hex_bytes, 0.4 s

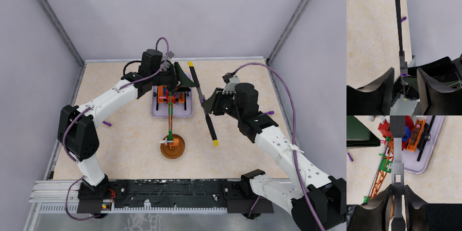R 118 642 417, -54 41 74, 82 47 34, 19. L 53 611 480, 85 42 33, 48 -87 -12, 36. Camera 855, -2 87 49, 100 2 0

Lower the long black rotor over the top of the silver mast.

800800800800800800FFF7BE80087B8298007EB954
